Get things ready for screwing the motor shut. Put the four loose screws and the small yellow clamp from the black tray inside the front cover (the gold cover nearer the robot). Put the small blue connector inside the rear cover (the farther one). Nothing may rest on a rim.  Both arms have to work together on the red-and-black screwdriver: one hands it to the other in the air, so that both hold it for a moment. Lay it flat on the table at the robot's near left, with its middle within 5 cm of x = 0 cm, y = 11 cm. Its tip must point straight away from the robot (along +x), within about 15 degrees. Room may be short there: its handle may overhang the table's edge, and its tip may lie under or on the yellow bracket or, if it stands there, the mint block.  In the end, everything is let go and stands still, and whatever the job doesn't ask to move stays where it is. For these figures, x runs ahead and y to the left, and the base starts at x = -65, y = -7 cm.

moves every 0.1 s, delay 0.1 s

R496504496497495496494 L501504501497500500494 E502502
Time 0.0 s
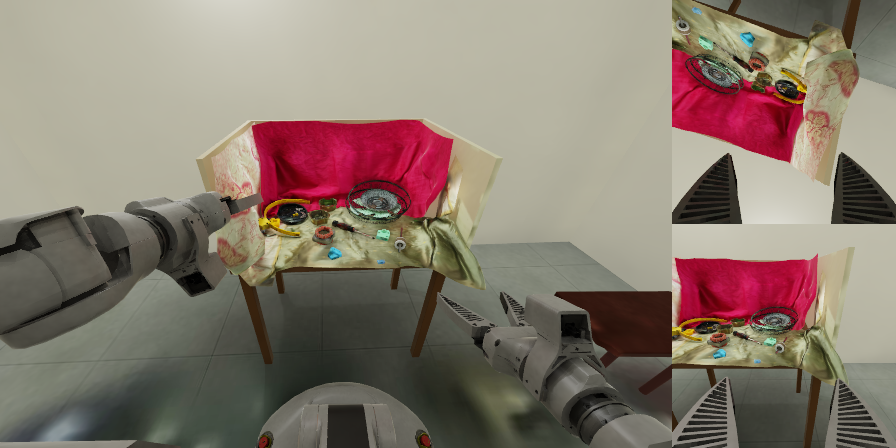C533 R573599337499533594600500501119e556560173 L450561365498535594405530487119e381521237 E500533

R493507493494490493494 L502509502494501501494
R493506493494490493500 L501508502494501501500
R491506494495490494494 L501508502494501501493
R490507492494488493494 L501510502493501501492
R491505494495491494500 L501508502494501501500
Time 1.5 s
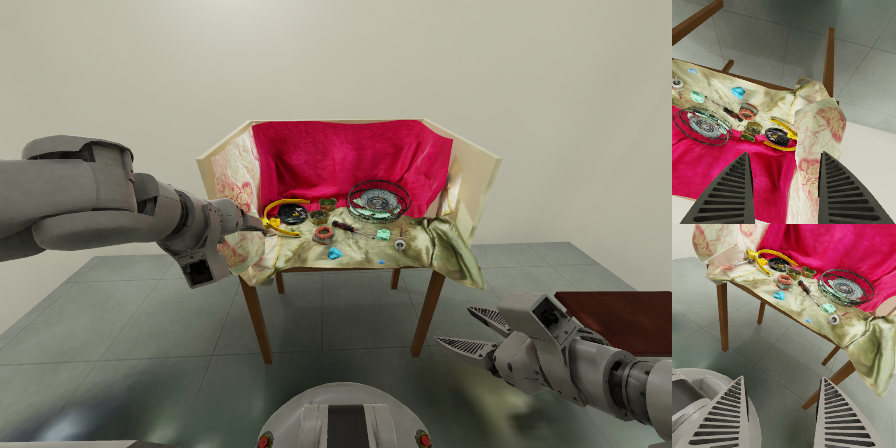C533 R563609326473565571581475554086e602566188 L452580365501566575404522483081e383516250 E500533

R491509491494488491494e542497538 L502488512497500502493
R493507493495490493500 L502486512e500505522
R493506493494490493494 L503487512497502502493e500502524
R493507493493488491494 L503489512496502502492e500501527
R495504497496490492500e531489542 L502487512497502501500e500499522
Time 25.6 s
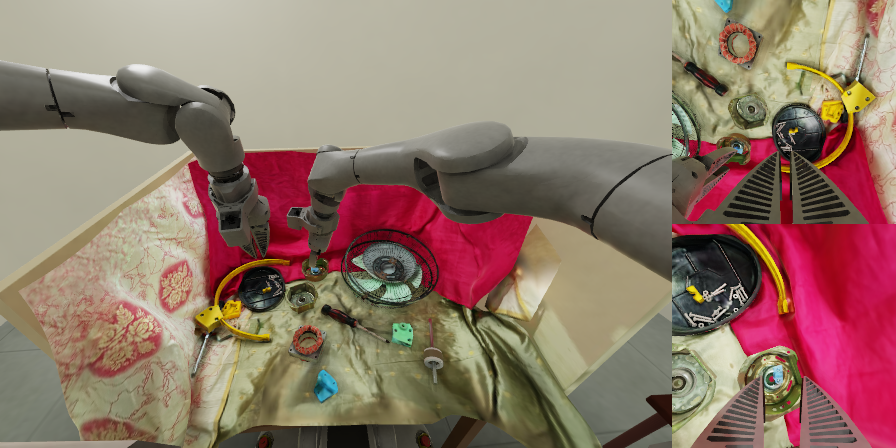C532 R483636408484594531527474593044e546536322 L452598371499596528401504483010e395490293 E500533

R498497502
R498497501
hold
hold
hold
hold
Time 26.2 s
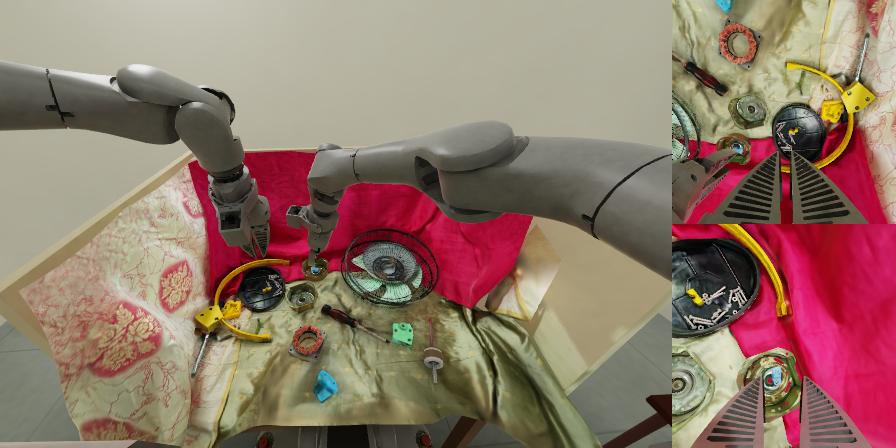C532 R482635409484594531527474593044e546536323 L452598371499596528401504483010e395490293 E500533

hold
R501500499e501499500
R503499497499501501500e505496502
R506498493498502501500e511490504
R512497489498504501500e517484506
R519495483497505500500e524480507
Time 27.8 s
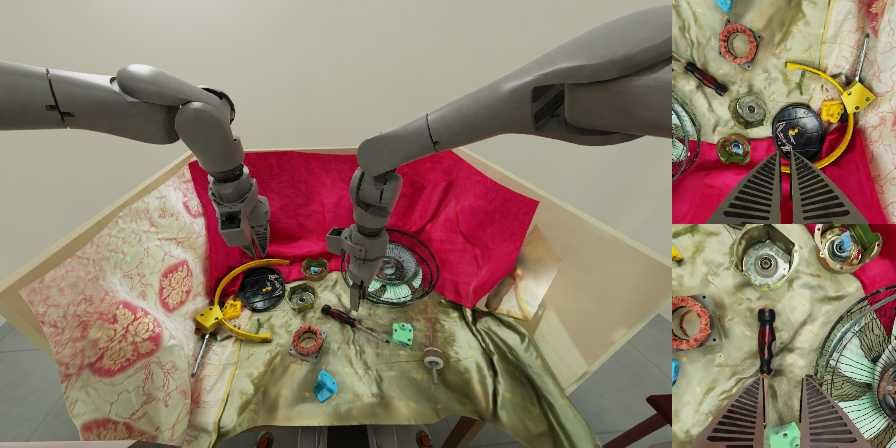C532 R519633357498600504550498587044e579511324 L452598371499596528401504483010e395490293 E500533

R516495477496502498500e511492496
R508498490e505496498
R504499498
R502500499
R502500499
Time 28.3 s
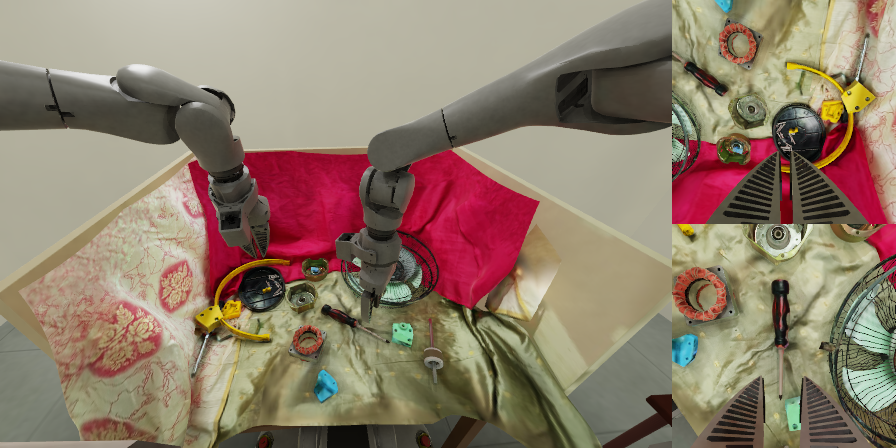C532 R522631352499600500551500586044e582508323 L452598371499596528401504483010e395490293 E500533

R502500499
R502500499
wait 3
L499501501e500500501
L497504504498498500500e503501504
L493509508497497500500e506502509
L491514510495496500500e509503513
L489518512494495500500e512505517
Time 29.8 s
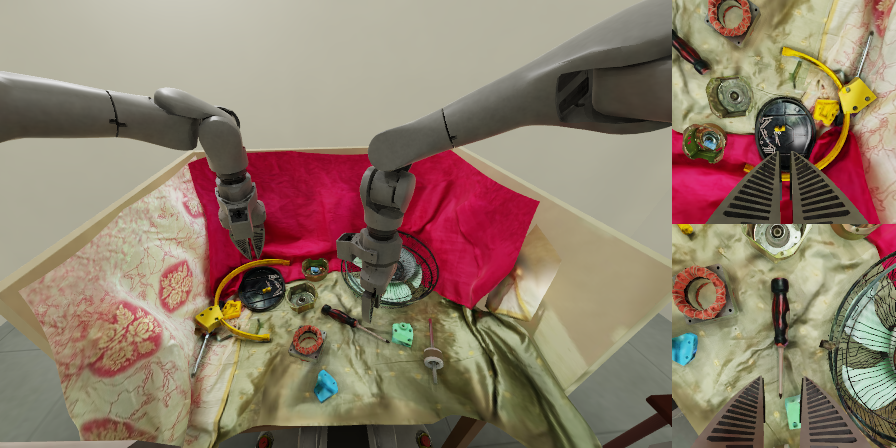C532 R523631352499600500551500586044e582508323 L443611383495599514406500466010e406496306 E500533

L495529516494493499500e526519525
L497529515494493499500e527521524
L500529514495493498500e528522522
L501528512495493498500e527523520
L503526510496493498500e526523517
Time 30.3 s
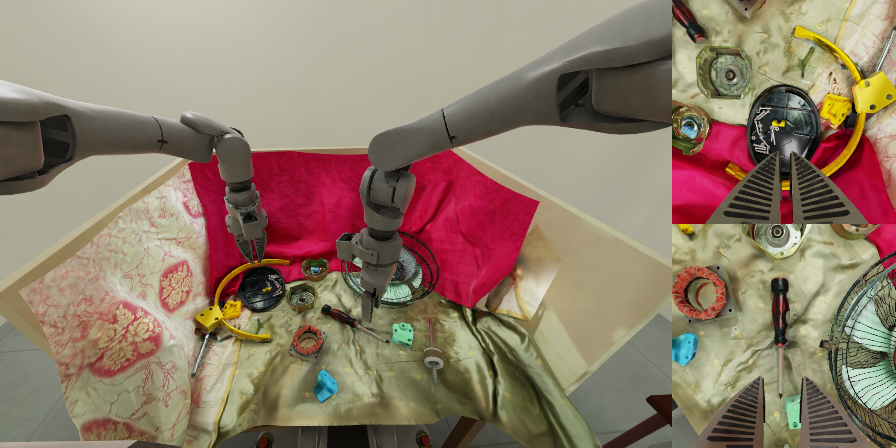C532 R523631352499600500551500586044e582508323 L440624392496600505412499453010e419505317 E500533

L505525508497494498500e525522514
L506522507497495498500e523521512
L505519505497496498500e520519510
L506517502498496498500e516516507
L505513500499497498500e510510504
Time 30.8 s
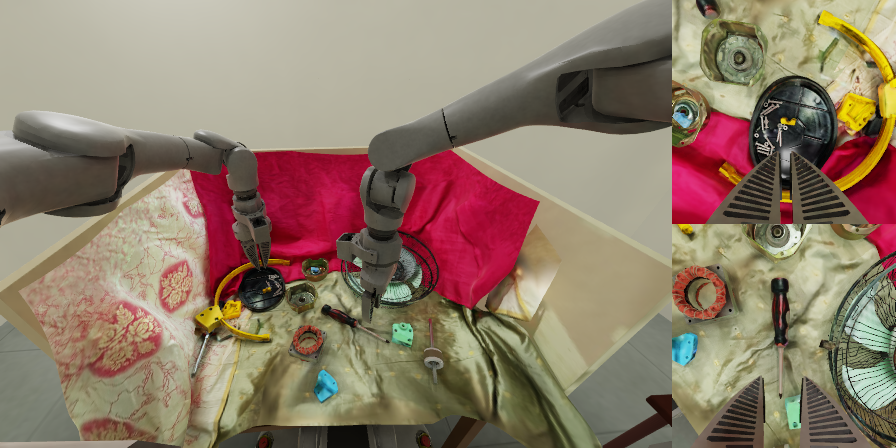C532 R523631352499600500551500586044e582508322 L442634396499600501417500445010e429514323 E500533

L503507501e506506502
L501503501e503504501
L502502499
L502500499
L502500499
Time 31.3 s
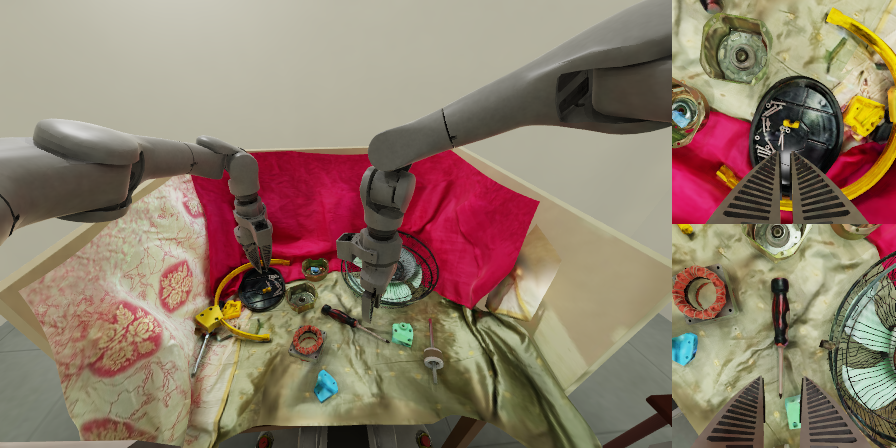C532 R523631352499600500551500586044e582508322 L442635396500600501418500443010e431516323 E500533

L502500499
hold
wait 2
L501506500
L501512500500501500500
L499516500
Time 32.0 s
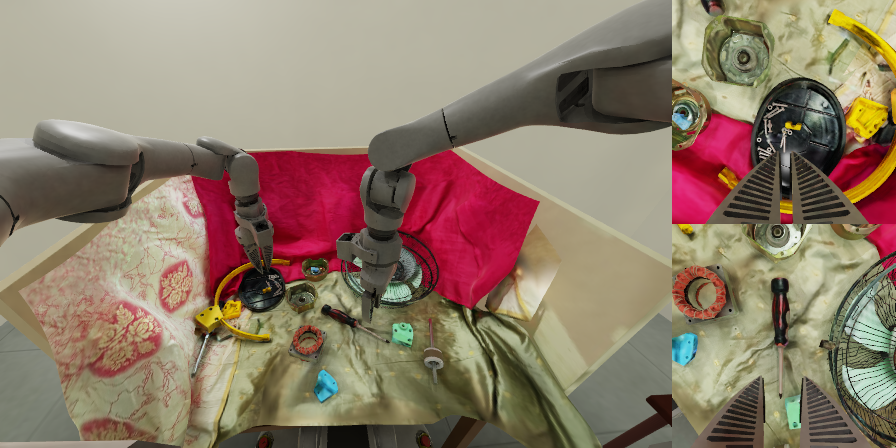C532 R523631352499600500551500586044e582508322 L443637396501600501417501444010e431517324 E500533

L498517499499502501500e516512504
L499512499e513508503
L501512498500502500500
L501514498
L497517498499502501500e516513503
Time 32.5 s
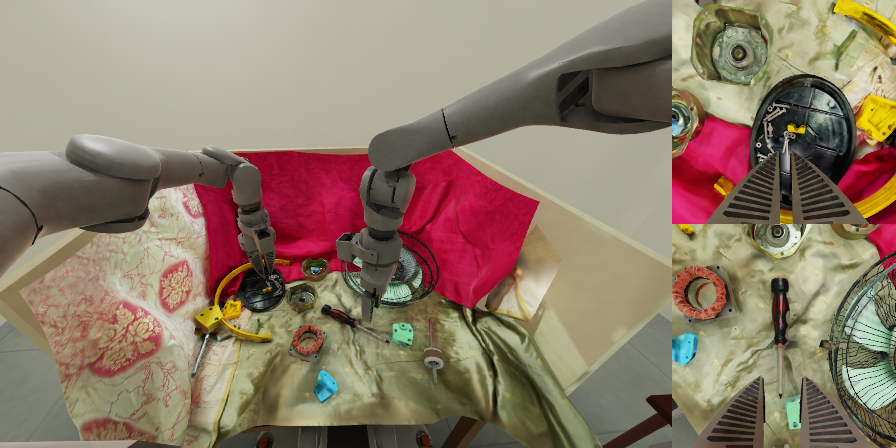C532 R523631352499600500551500586044e582508322 L444643396501600501416502446010e436522325 E500533

L496512499e516511503
L500512497e511508501
L498512497e509507501
L497513498e511509501
L499513498
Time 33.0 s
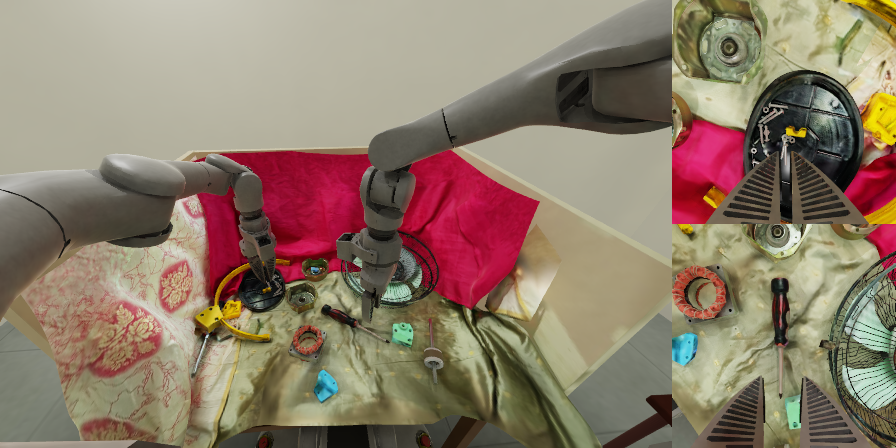C532 R523631352499600500551500586044e582508322 L443648396501600501415501447010e442527325 E500533

L499510498
L498506498
L498502499500500501495
L498502499500500501495
L498501499500500501495
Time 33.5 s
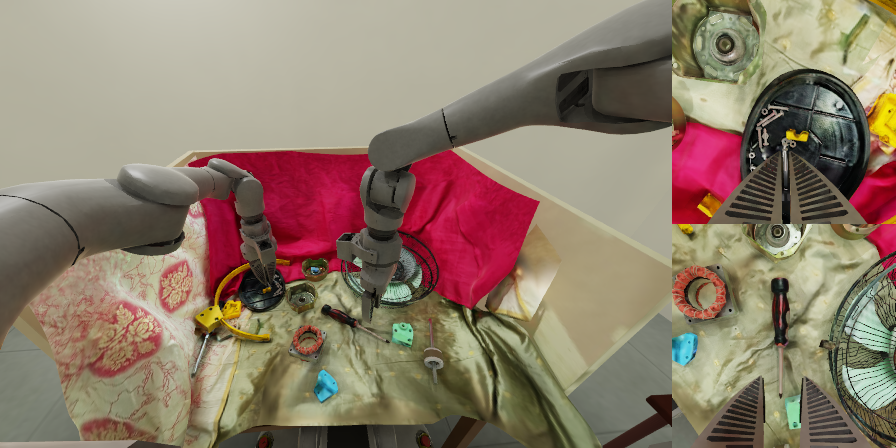C532 R523631352499600500551500586044e582508322 L444650396501600501415501447004e444529326 E500533

L498501499
L498501499
L498501499
L498495499500500500505e502498500
L498489500e497491501
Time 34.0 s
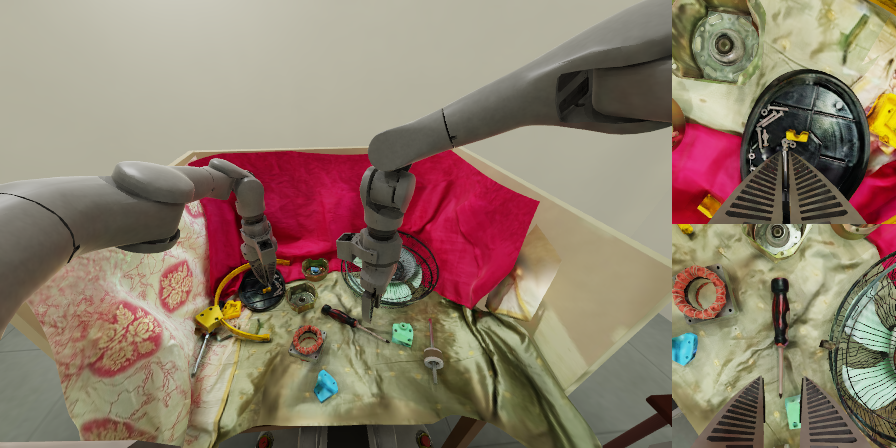C532 R523631352499600500551500586044e582508322 L443650395501600500416501446004e442527325 E500533

L499483502
L499482503
L495483502
L497484502
L499484501
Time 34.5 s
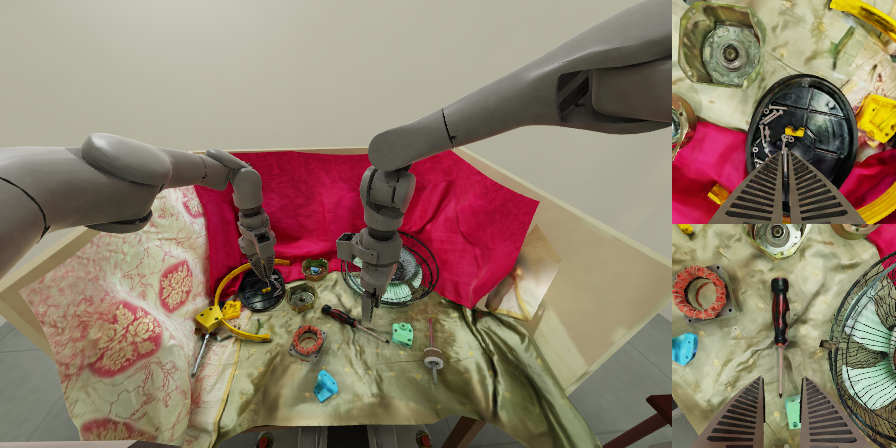C532 R523631352499600500551500586044e582508322 L443643395500600500415500448004e438520325 E500533

L499483501
L499483501
L499485501
L499491501
L499496501
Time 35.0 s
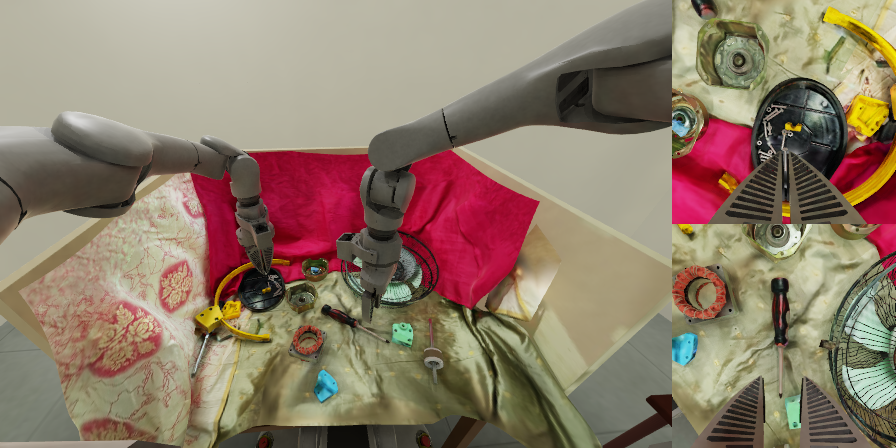C532 R523631352499600500551500586044e582508322 L443636396500600501415500447004e435515324 E500533

hold
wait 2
L504500500500502500500e502500501
L516501497501511500500e503497501
L533502492502524500500e505491500
L547501483501534500500e506487500
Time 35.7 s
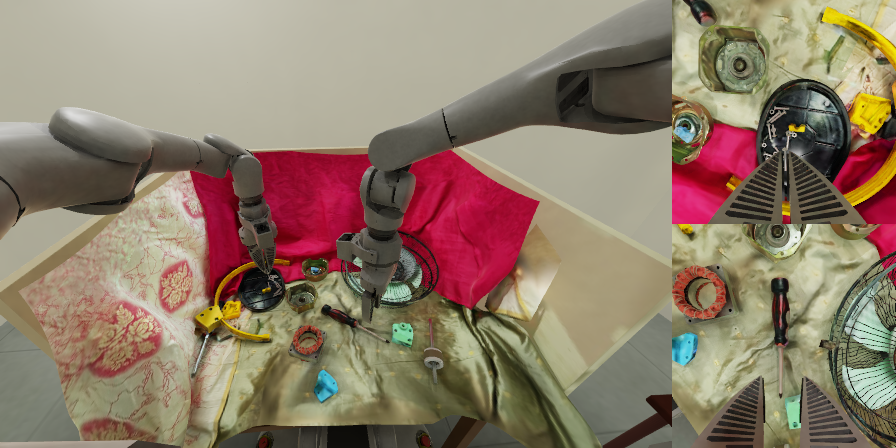C532 R523631352499600500551500586044e582508322 L449637395500600502408501461004e436513324 E500533

L553499474500538500500e506485499
L551499466499539500500e505483499
L542498463498536500500e505483498
L530497466498529501500e504485498
L517497477498518501500e502490499
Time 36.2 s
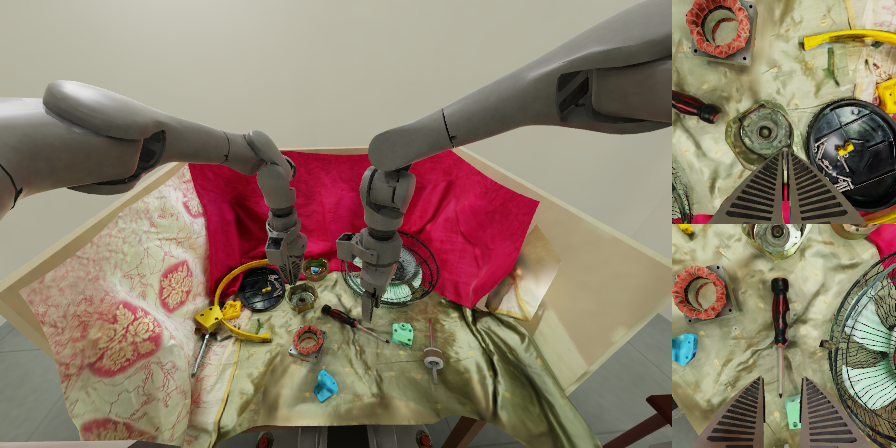C532 R523631352499600500551500586044e582508322 L470637380500600501402500521004e438507324 E500533

L507497490499508500500e501496499
L501499497
hold
hold
hold
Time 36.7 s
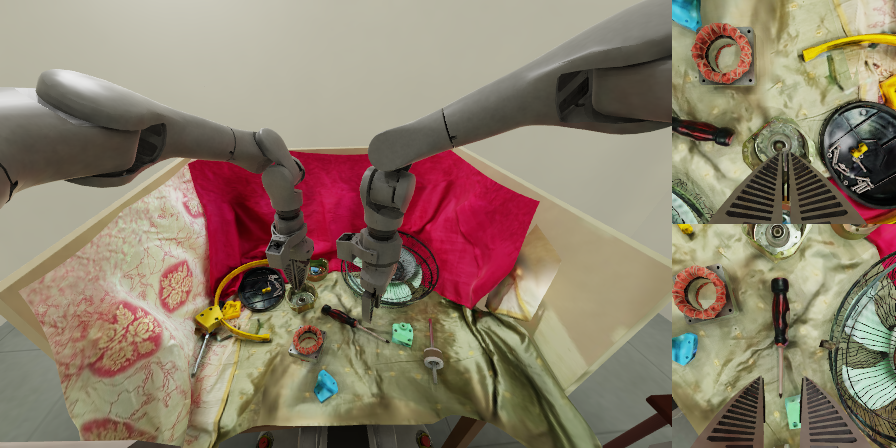C532 R523631352499600500551500586044e582508322 L472636377501600500404501527004e438505324 E500533

hold
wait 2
L500506500
L500512500
L500516499
L501517501
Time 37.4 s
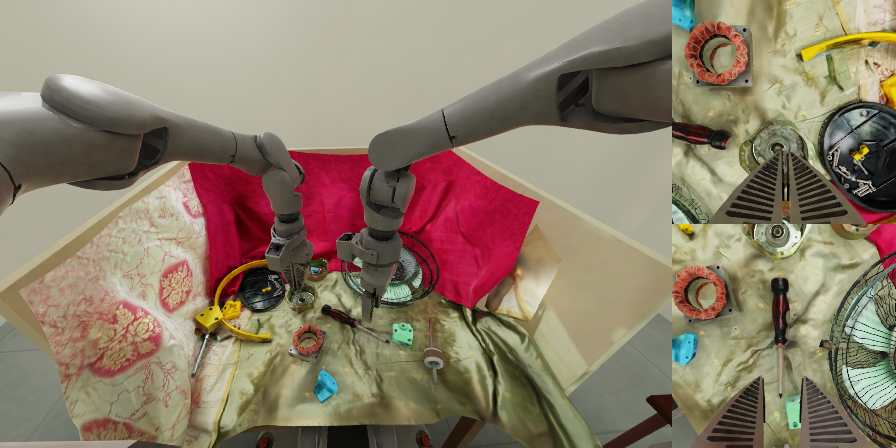C532 R523631352499600500551500586044e582508322 L472639377500600500404500528004e439507324 E500533

L501511501
L501511501
L501513502
L502510502
L502504502
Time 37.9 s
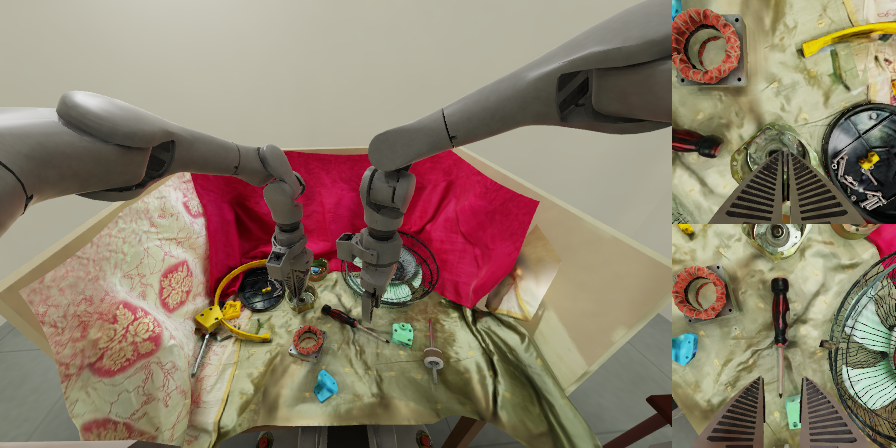C532 R523631352499600500551500586044e582508322 L472645377500600500404500528004e439510325 E500533

L502502502
L502501502501500500514
L502501502500500500507
L501500502
hold
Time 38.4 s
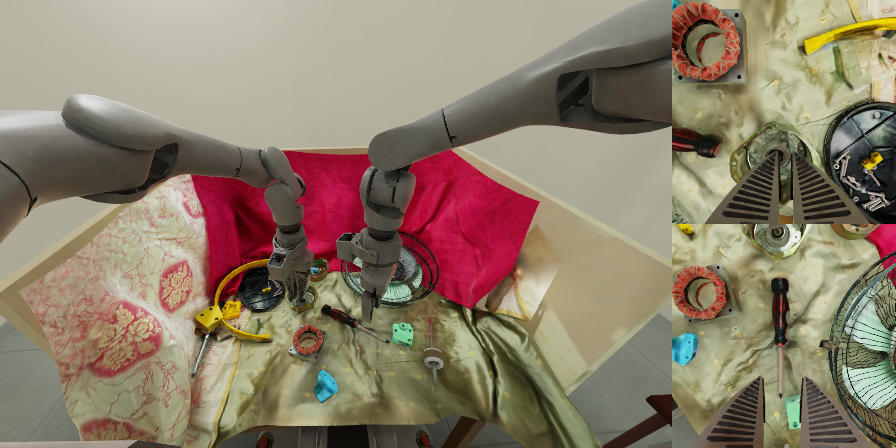C532 R523631352499600500551500586044e582508322 L472645377500600500404500528012e440510325 E500533

hold
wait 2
L500494499
L500488500
L501484500
L501489500
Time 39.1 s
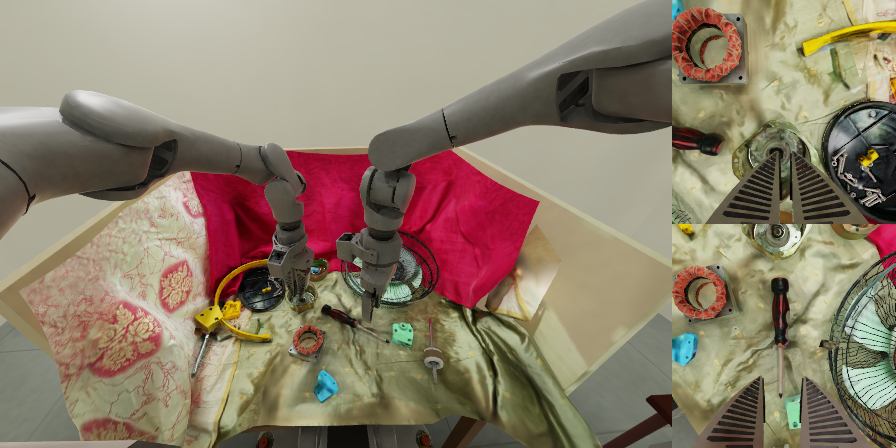C532 R523631352499600500551500586044e582508322 L472642377500600500404500528011e440509324 E500533

L501489500500500500511
L501486499500499500510
L500484499500499499506
L499484500
L499485500e503486498
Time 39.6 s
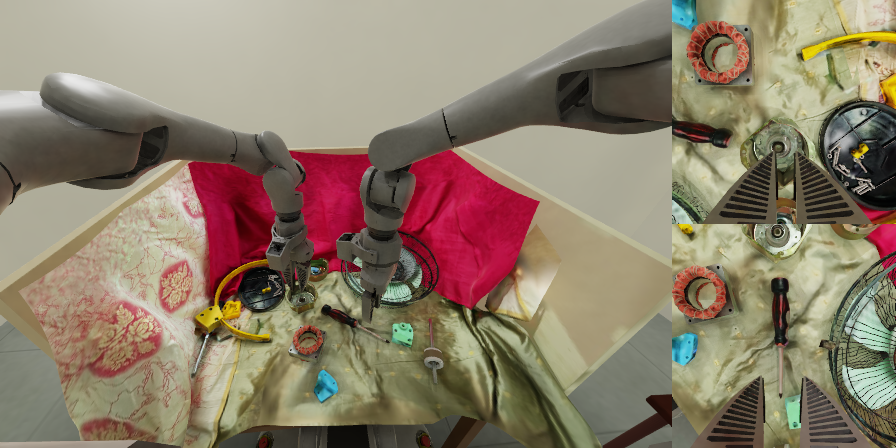C532 R523631352499600500551500586044e582508322 L472636377500600501404500528020e439505324 E500533

L500491500e505490499
L503494502
L503498500
L502499500
L502499500
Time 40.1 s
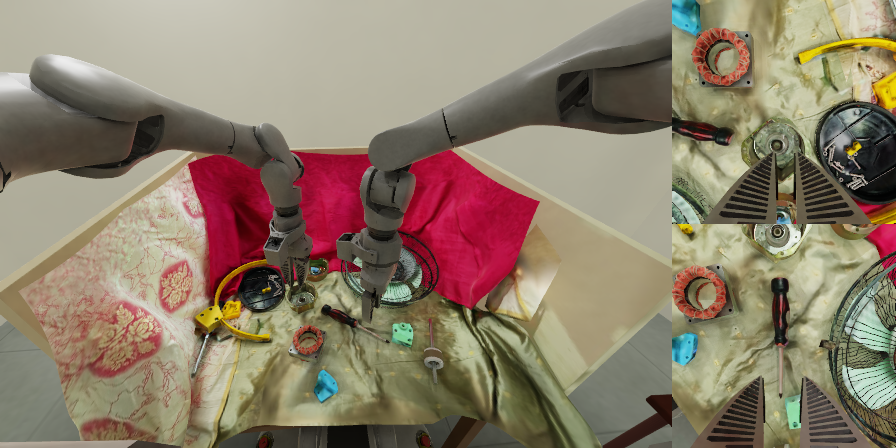C532 R523631352499600500551500586044e582508322 L472634377500600500404500528020e439502323 E500533

hold
hold
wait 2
L494500503500505500500
L488500505500510500500
L484501503500512501500
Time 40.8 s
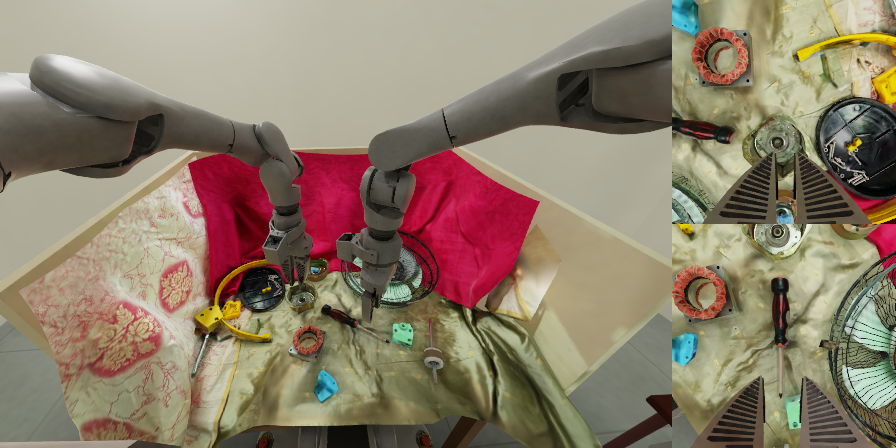C532 R523631352499600500551500586044e582508322 L471633379501600501406501534020e439502323 E500533

L488502500499508501500
L489502500499508500500e504498500
L486502503499511501500e504496500
L485498505500513501500
L491499501499508500500
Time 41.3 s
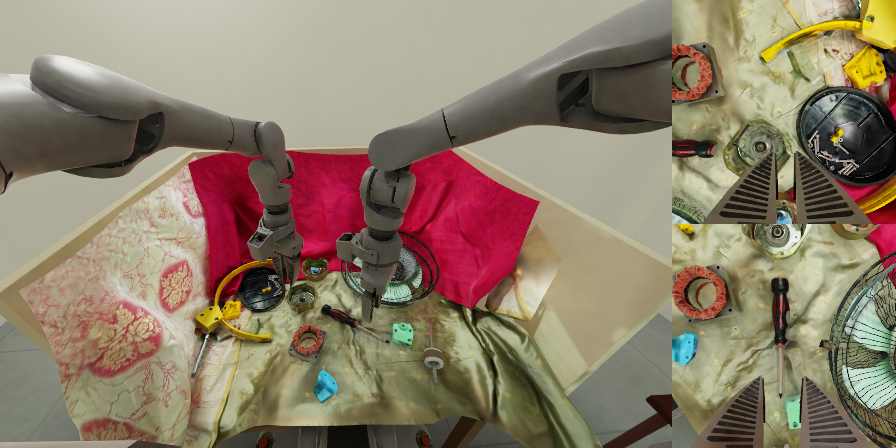C532 R523631352499600500551500586044e582508322 L464633381501600501414500551020e440502323 E500533

L489502499499508500500
L486501502500511501500e506491499
L485501503499512501500e508489498
L494495509501509500500
L493498506501508500500
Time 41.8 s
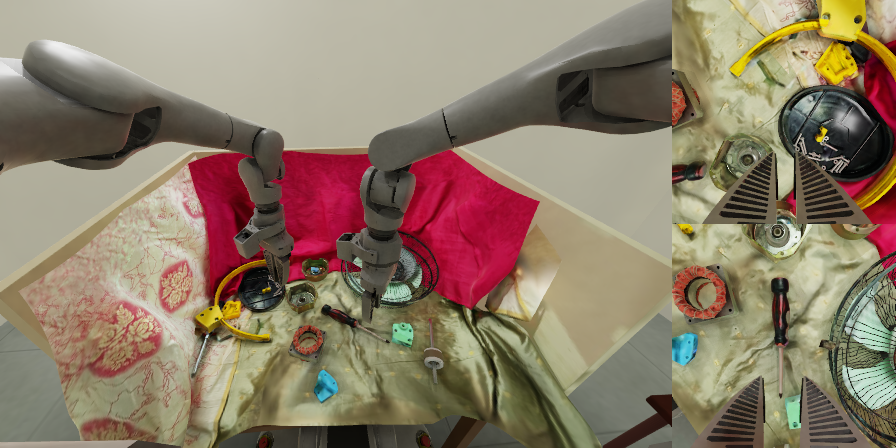C532 R523631352499600500551500586044e582508322 L459633382501600500423501564020e440499322 E500533

L488500505501510500500
L488500505500511500500e502494499
L490499504500509500500e504494499
L493498507501509500500
L492499506501508500500
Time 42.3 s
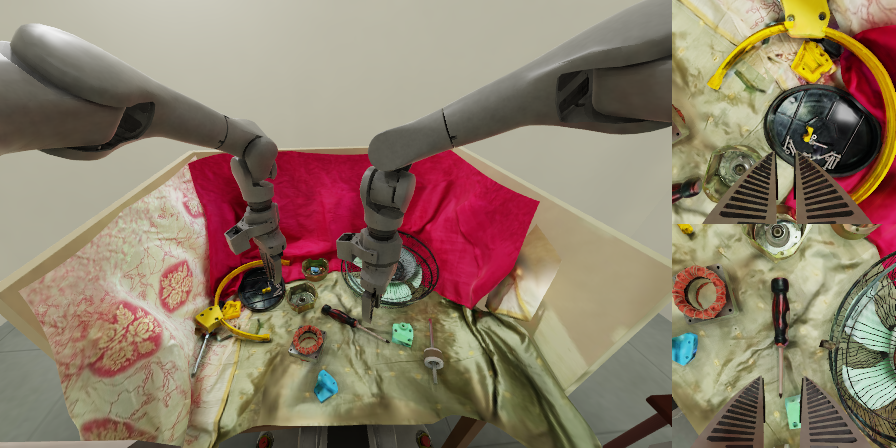C532 R523631352499600500551500586044e582508322 L454634384501600500434501575020e440497322 E500533

L492500504500507500500
L492499503500507501500
L493499503500506501500
L494500503500505500500
L495500503500504500500
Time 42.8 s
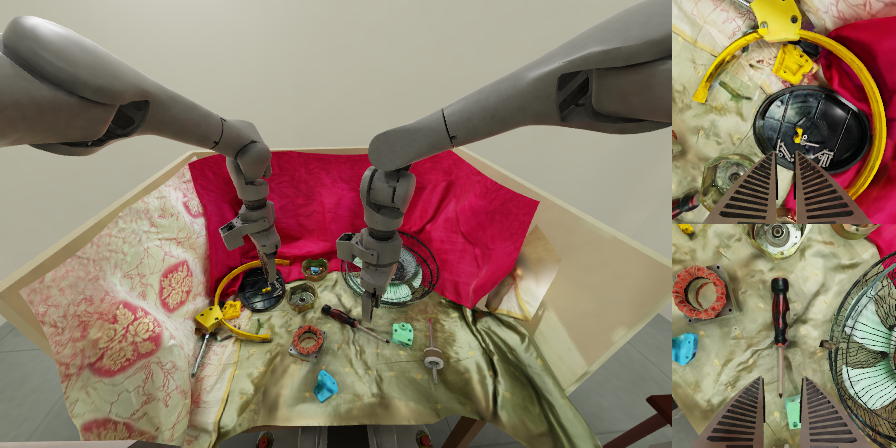C532 R523631352499600500551500586044e582508322 L451633385501600500443501582020e439497321 E500533

L494500503501504500500
L494500503501504501500
L494500502500504501500
L494500502500504500500
L494500503500504500500
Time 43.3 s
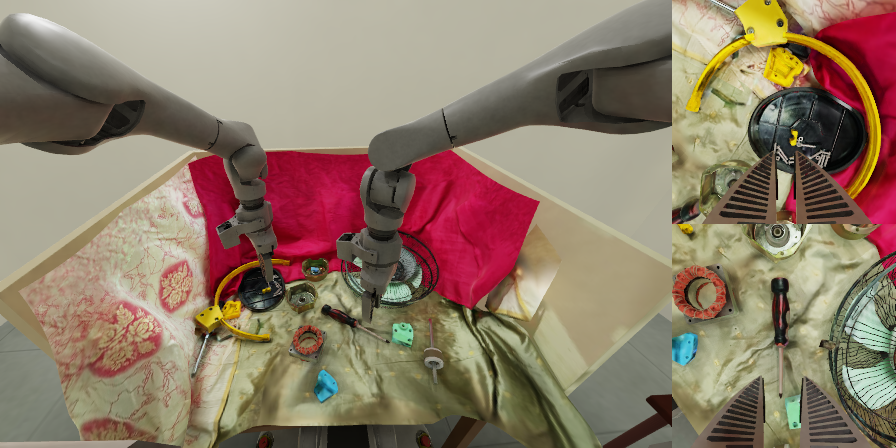C532 R523631352499600500551500586044e582508322 L449633386501600500448500585020e439496321 E500533

L494500503500504501500
L494500503500505501500
L494500503501505500500
L494499504501504500500
L493500503500504501500
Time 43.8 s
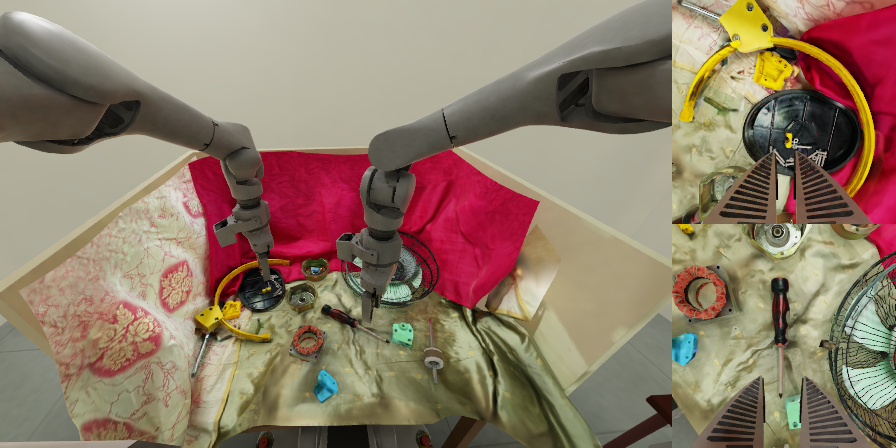C532 R523631352499600500551500586044e582508322 L447633387501600500454500589020e438496321 E500533

L495500502
L497500502
L497500501
L497500501
L498500501
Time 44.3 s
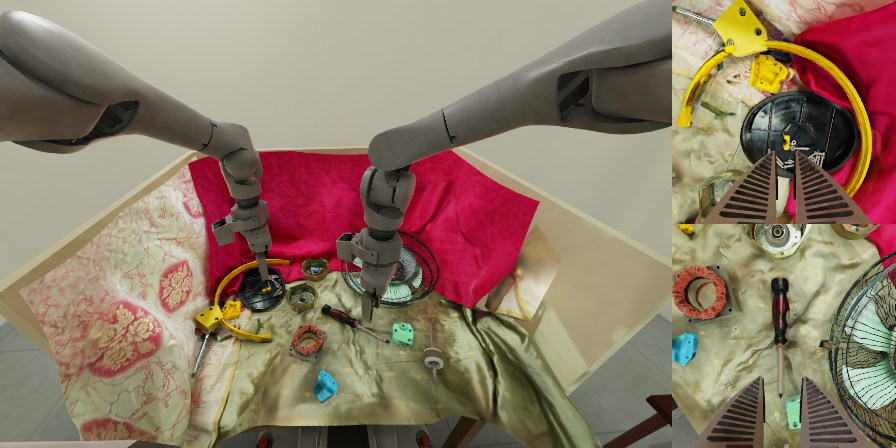C532 R523631352499600500551500586044e582508322 L446633387500600500456500590020e438497321 E500533

hold
hold
L499506501
L499512500500501500500
L499517499
L499517499
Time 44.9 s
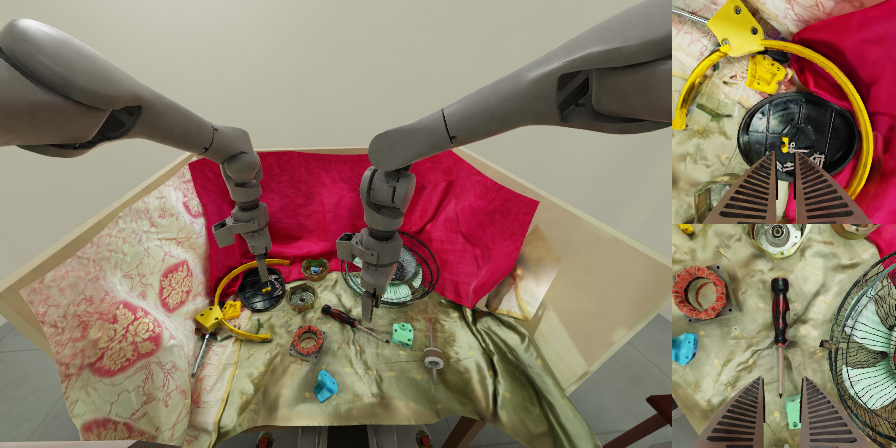C532 R523631352499600500551500586044e582508322 L445637387500600500457500590020e438498322 E500533

L499513500
L500512500500501500500
L500514500
L500516499500502500500
L500513500
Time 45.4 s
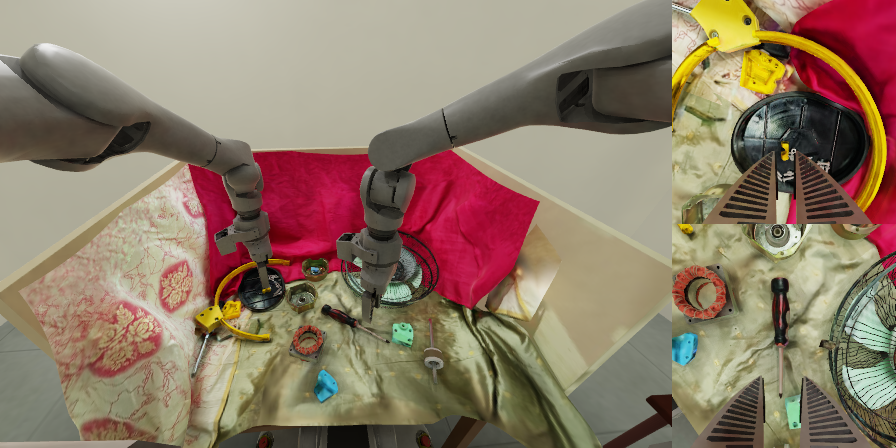C532 R523631352499600500551500586044e582508322 L445643387500600500459500591020e439503323 E500533

L500512500
L500513500
L500513500
L501513500
L501509500
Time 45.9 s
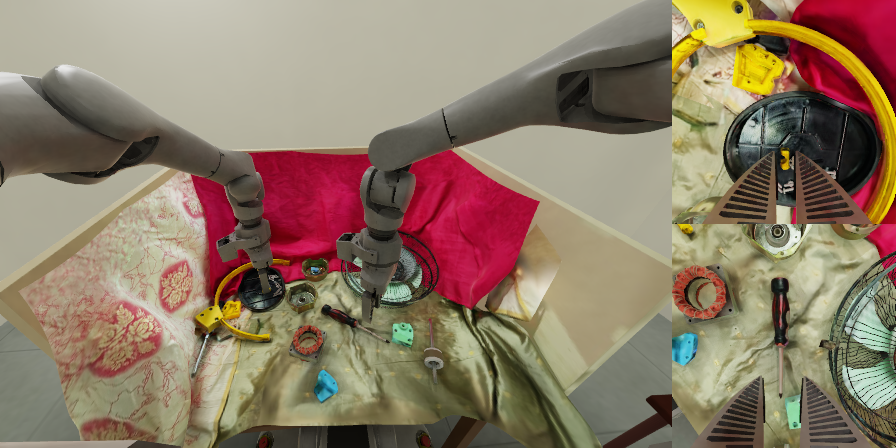C532 R523631352499600500551500586044e582508322 L444649387500600500459500591020e439507324 E500533

L501504500
L502501501500500500495
L502501501500500500495
L501501500500500500491
L500500499500500500493
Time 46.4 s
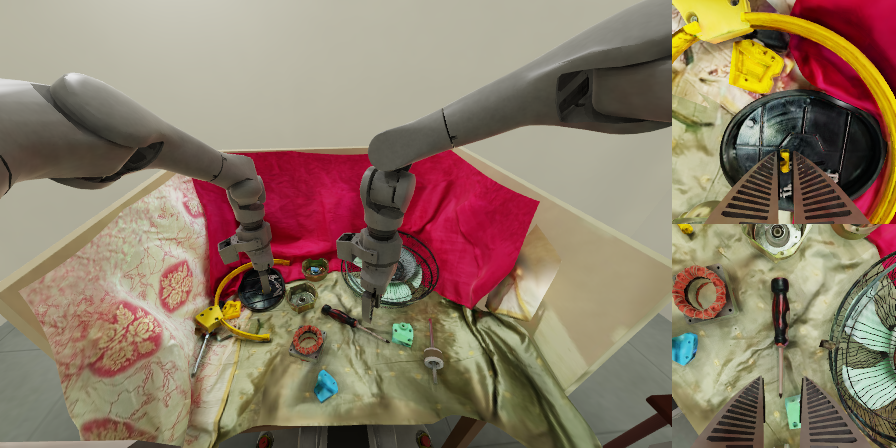C532 R523631352499600500551500586044e582508322 L445650387500600500459500591011e440508324 E500533

L500500499500500500495
L500500499500500500495
L500500500500500500495
L500500500500500500495
L500494500500500500505
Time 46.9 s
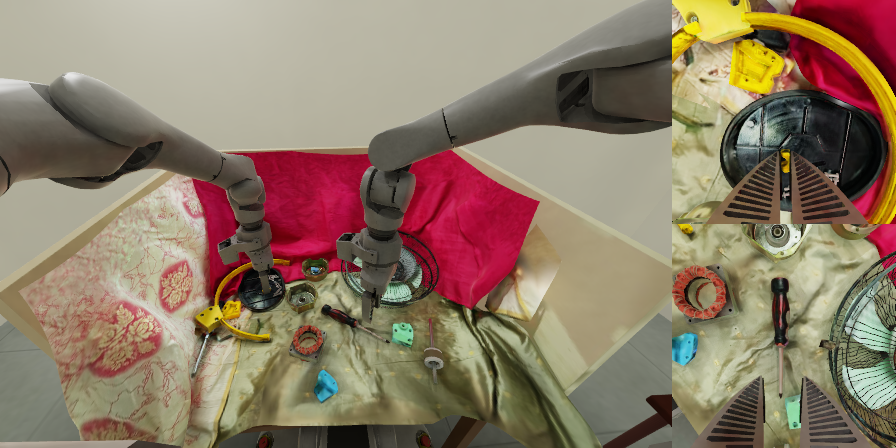C532 R523631352499600500551500586044e582508322 L445650387500600500459500591010e439507324 E500533

L500488500
L499485500
L499487499
L498487499
L498486498
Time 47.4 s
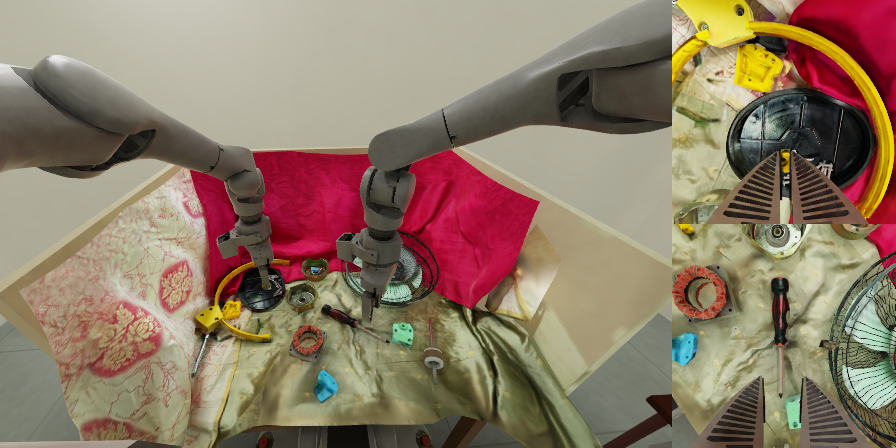C532 R523631352499600500551500586044e582508322 L446644387500600500460500592010e439503323 E500533

L498485499
L498485499
L498485499
L498489498
L498495498
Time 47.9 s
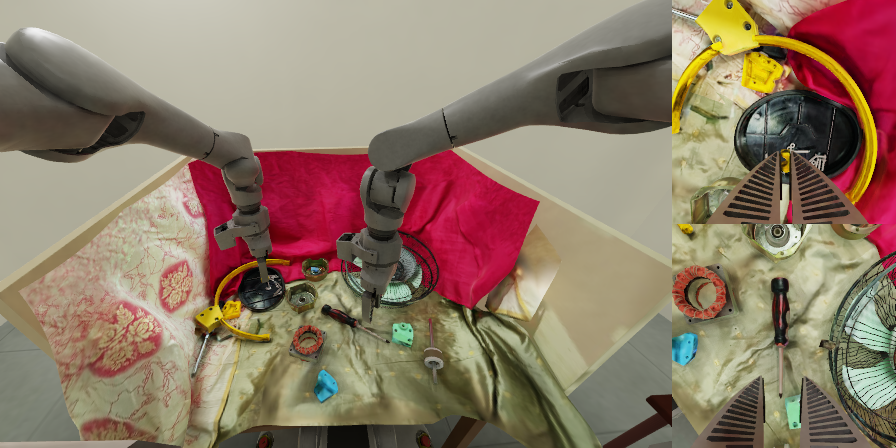C532 R523631352499600500551500586044e582508322 L446637388500600501460500592010e438499322 E500533

L498499498
L498500498
L498500498
L498501498
L498501498
L499501498
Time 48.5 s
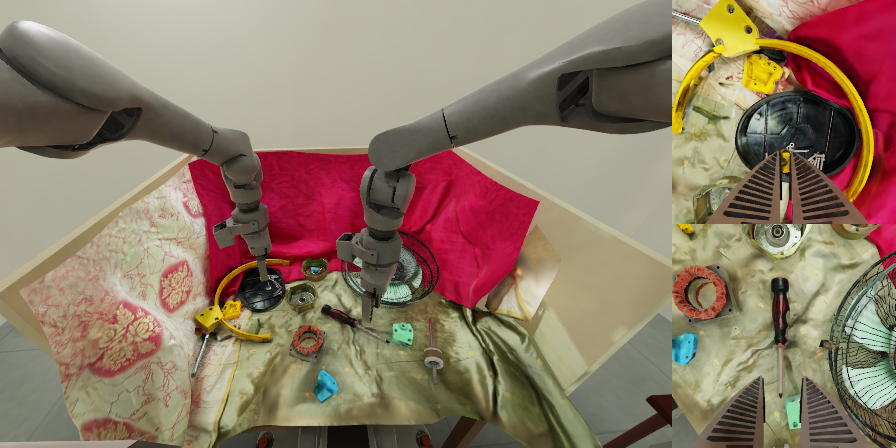C532 R523631352499600500551500586044e582508322 L445636387500600500460500591010e438498322 E500533

hold
hold
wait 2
L520500499501499499500e506499501
L561500490e520496502
L590500475e532495502
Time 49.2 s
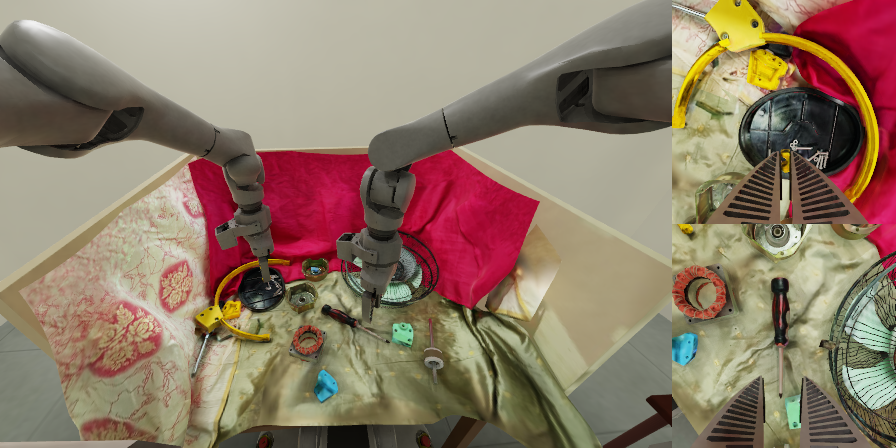C532 R523631352499600500551500586044e582508322 L456636386502600502457499591010e440497322 E500533

L572502467498501501500e528497501
L530502480e515500501
L506502495
hold
hold
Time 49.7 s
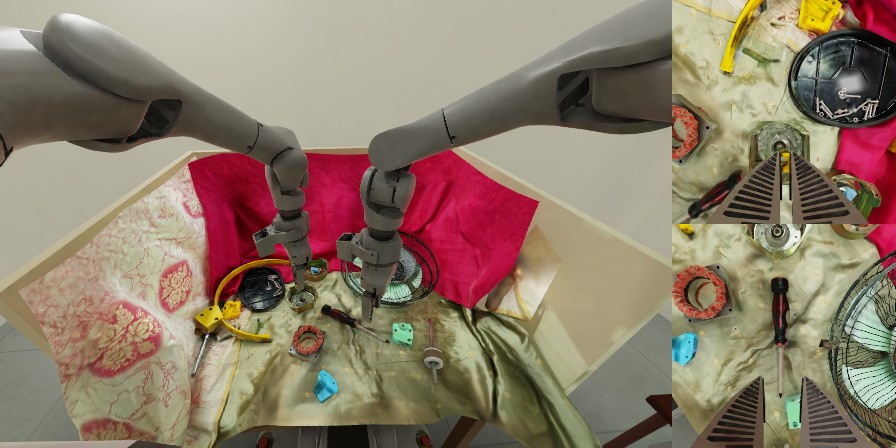C532 R523631352499600500551500586044e582508322 L474636378501600500458500591010e448496322 E500533

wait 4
L500506500
L499512500
L500514499
L501511500
L502510501
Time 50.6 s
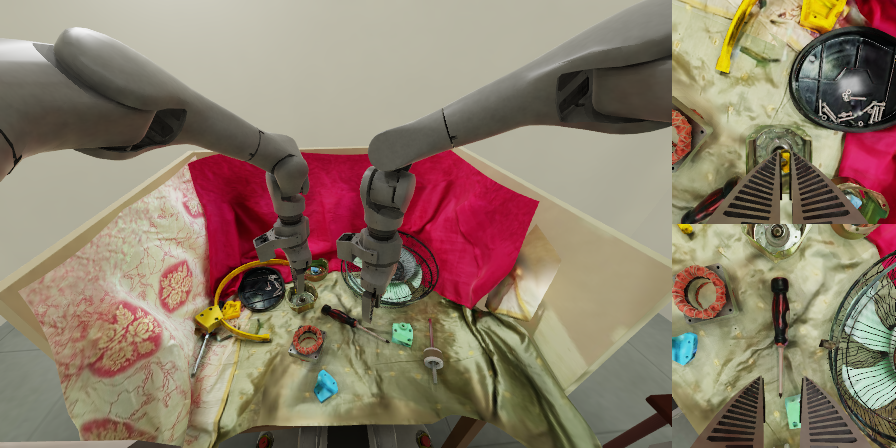C532 R523631352499600500551500586044e582508322 L473641378500600500458500591010e448499323 E500533

L502510502
L502509501
L501505501
L501502502
L501501502501501500514
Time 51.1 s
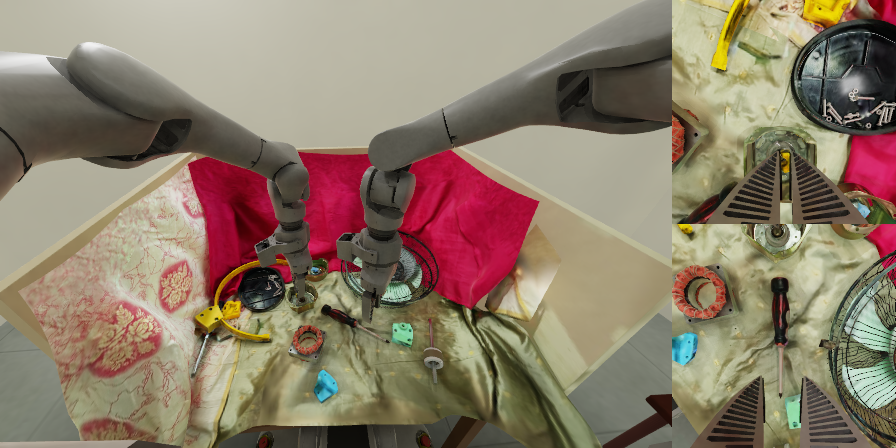C532 R523631352499600500551500586044e582508322 L473644377500600500458501591010e449501323 E500533

L501501502501501500509
L502501501500501500505
L502500501
hold
hold
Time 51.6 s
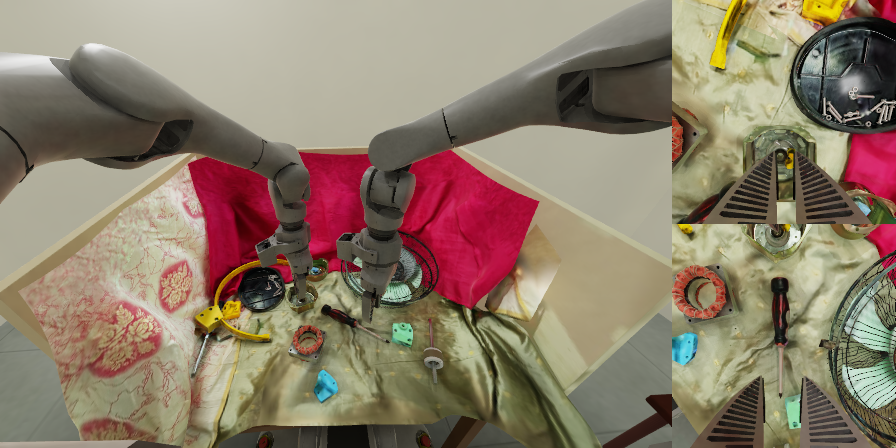C532 R523631352499600500551500586044e582508322 L473644378500600500458500591018e449501323 E500533

L500494501500500500495
L500488500500500500495
L499484500500500500495
L499484499
L500484499
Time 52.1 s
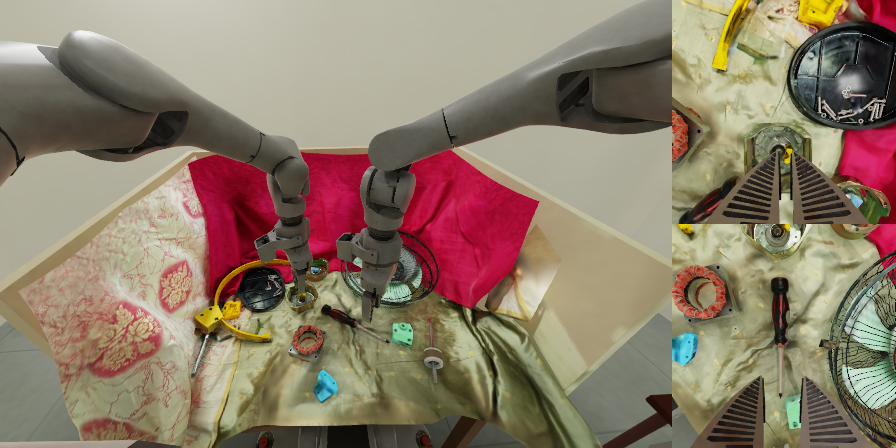C532 R523631352499600500551500586044e582508322 L473639379500600501459500591010e448498323 E500533

L500486498
L501491498
L501496498
L501499497
L501499497
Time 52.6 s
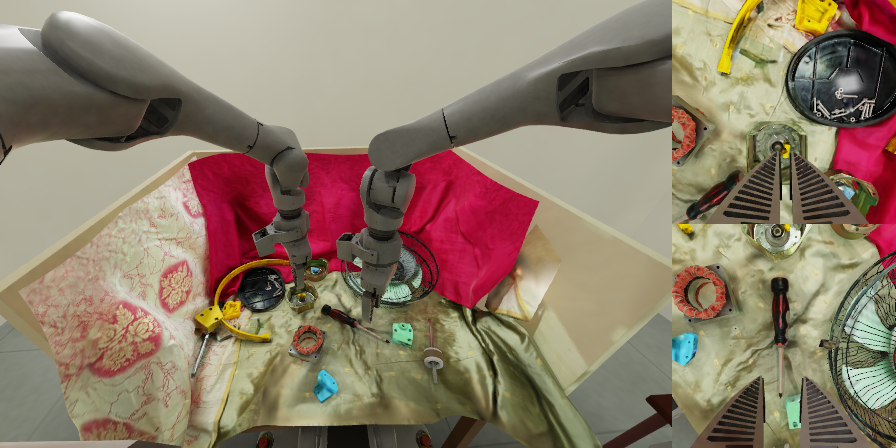C532 R523631352499600500551500586044e582508322 L473636378500600500459500591010e448496322 E500533

L501499498
L501499498
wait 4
L500500501501499499500e498500500
L498502504502495497500e490499499
L494503509504491495500e481499499
